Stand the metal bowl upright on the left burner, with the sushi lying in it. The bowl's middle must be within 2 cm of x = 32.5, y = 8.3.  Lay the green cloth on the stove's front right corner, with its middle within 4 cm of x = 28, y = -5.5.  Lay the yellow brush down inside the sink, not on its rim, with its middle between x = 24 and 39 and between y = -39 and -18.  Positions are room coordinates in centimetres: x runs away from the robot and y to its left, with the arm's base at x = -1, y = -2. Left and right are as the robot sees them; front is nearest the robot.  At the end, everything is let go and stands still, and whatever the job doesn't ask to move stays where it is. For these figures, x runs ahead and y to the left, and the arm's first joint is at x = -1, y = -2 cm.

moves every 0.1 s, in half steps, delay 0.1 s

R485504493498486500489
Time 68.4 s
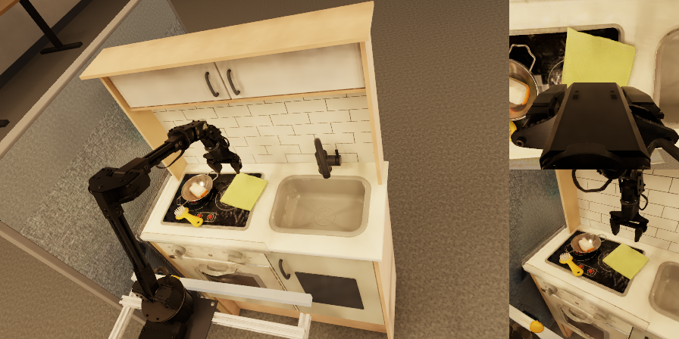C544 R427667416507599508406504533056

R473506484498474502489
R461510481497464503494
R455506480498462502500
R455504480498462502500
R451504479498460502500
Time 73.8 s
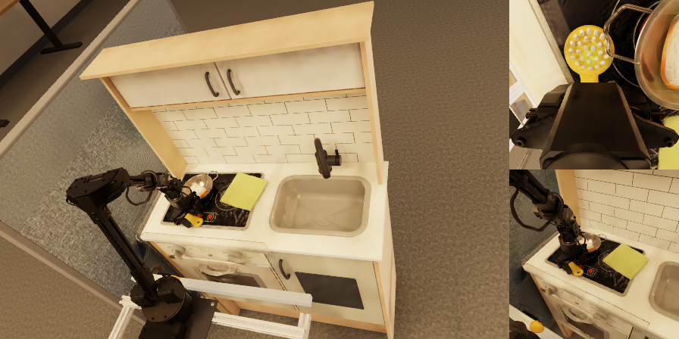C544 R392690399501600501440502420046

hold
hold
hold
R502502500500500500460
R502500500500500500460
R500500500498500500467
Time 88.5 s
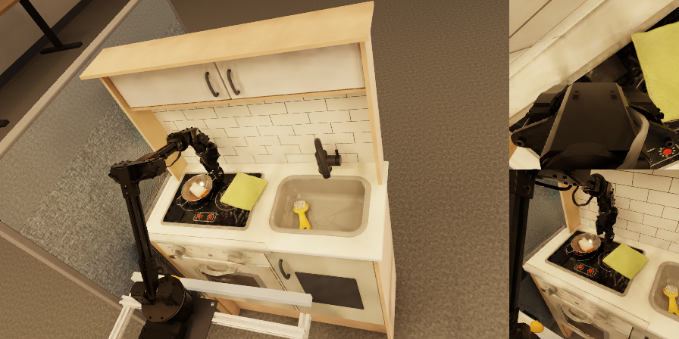C544 R409687433500600501438499579054

R499504496
R501504496
R501506496
R499504496
R498502498
R501504496
R501504496
R499504496
R498502498
R501502496
R499504496
R501502496
R501504496
R499504496
R498502498
R501504496
R501504496
R499504496
R501502496
R501502496
R499504496
R501502496
R501504496500502500460
R499504496500500500460
R499504496498500500460
R499504496498500500465
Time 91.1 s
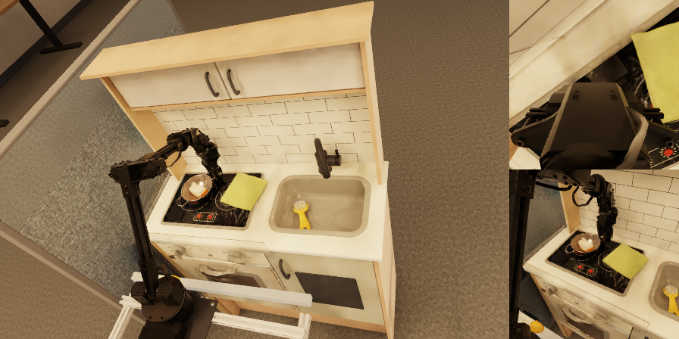C544 R409687433500600502439499579035

R499502496498500500465
R499502496498500500465
R499490496
R499474496
R491458494
R483448492
R477472495
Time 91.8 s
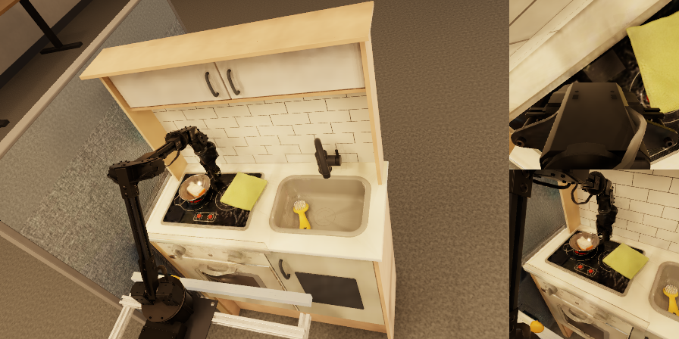C544 R408684432500600499439501579035

R476504497
R482512496
R491518494
R497520495
R499520496
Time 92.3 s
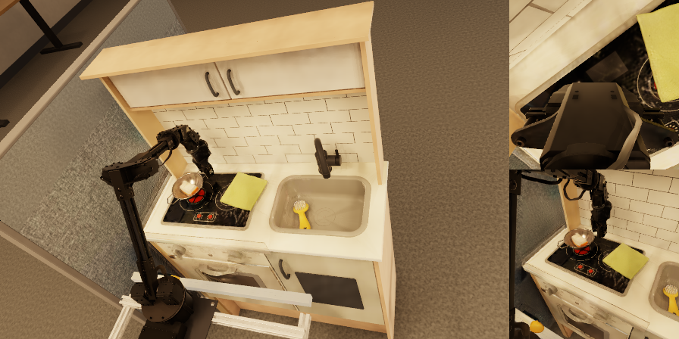C544 R404682432500600501439499579035

R499518494
R499516496
R499516496
R501518496
R499514496
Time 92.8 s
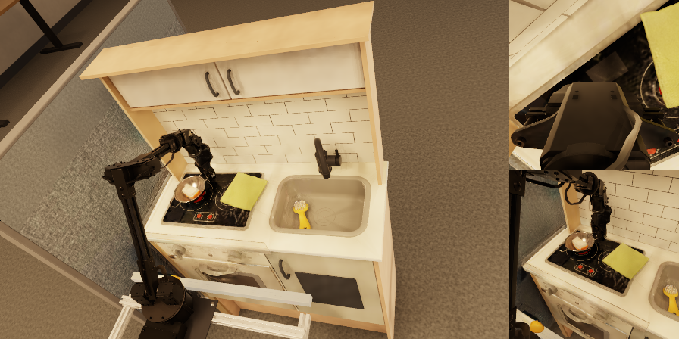C544 R404686432500600501439499579035

R501508496
R499504496
R499504496
R501504496
R499504494
R501502496
R501504496
R499504494
R501504496
R499504496
R499504494
R501504496
R501502496
R501504496
R499504494
R499502496
R501502496
R501504496
R499504494
R501504496
R501504496
R499504496
R501504496
R499504494
R499502496
R499502496500500500517
R501502496500500500517
R501502496500500500515
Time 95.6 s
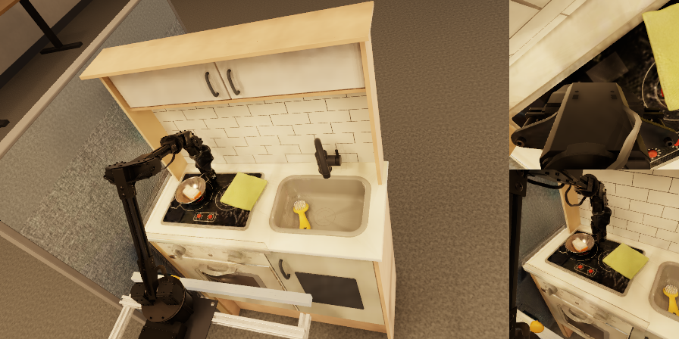C544 R404687432500600501439499579042

hold
R501480496
R501462496
R505432495498490500500
R508410493500482500500
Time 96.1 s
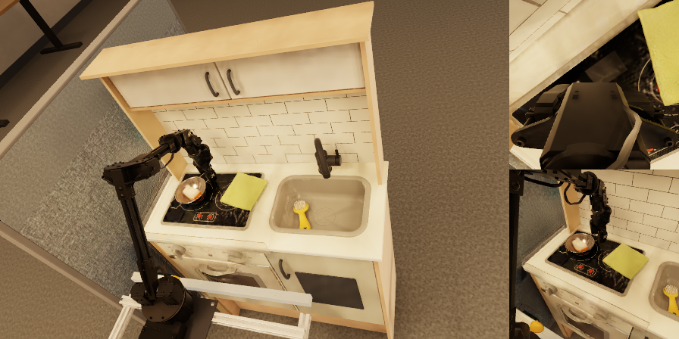C544 R404684431500600499438500579051

R532434486504476501500
R555468471504474499500
R559498464500480500500
R564514461498486500500
R544512475500492500500
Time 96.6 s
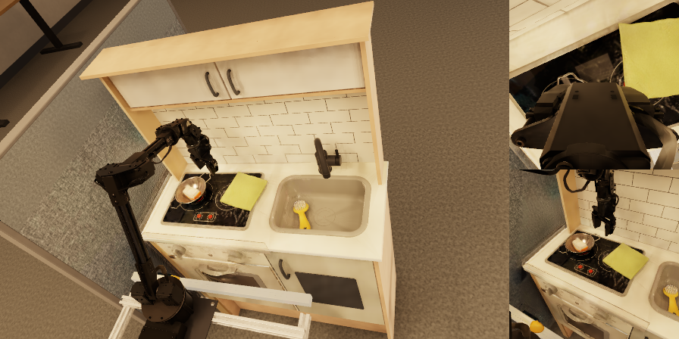C544 R410674426500600500422500563051

R533512479500494500500
R529516480500490500500
R525514481498494500500
R521516486498496500500
R517518489500494500500
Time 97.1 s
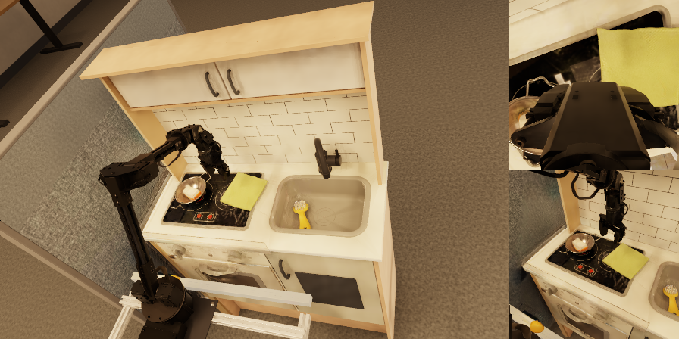C544 R416678423500600501418500557051

R515518489500494500500
R515514489
R512516492498496502500
R510518492498494502500
R508520493
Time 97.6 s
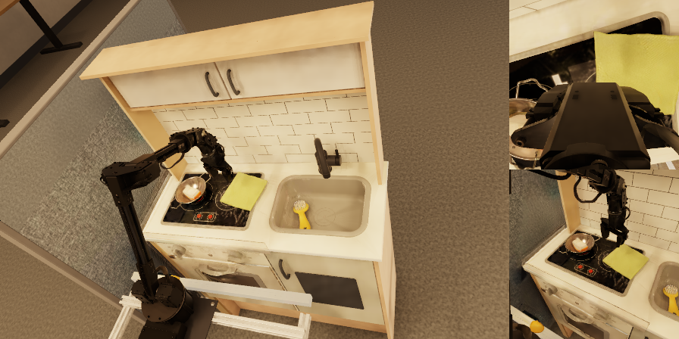C544 R417680422500600502415499552051

R508516493498498500500
R508510493
R508506493
R506502493
R506502493
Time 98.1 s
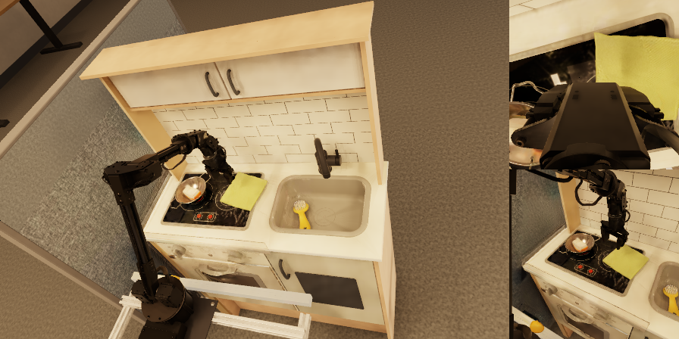C544 R417682422500600502414499551051

R506504493
R508504493
R508504493
R508504493
R508504493
R508504493
R508502493
R508504493
R505502495
R505500497
R505502497
R503502497
R505502497
R505502495
R505502497
R503502497
R505502497
R505500497
R505500497
R505502497
R505502497
R503508497498500502484
R505512497500500500484
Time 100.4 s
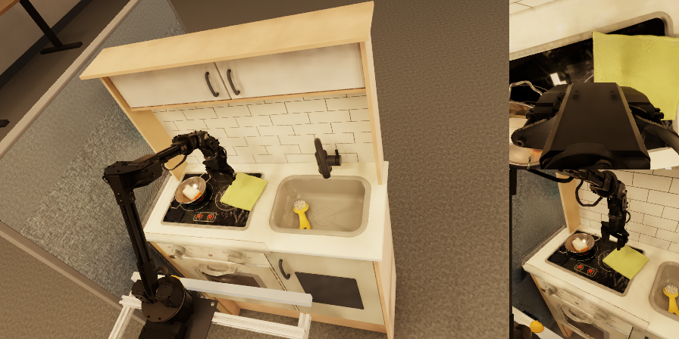C544 R418683422500600501414500551048

R505514497500500500491
R505516495
R505516495
R505516495
R503516495
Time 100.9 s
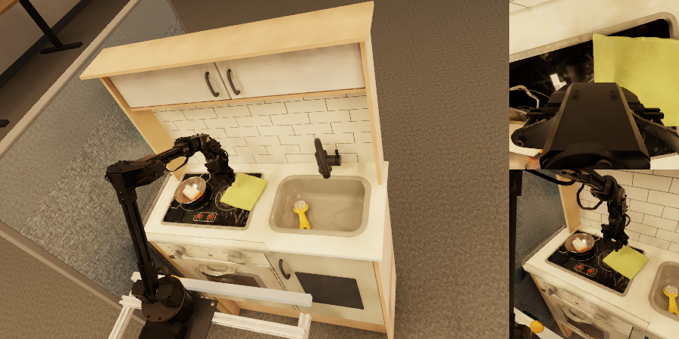C544 R418686422500600502414499551036

R503516495
R505516495
R503516495
R503516495
R503516495
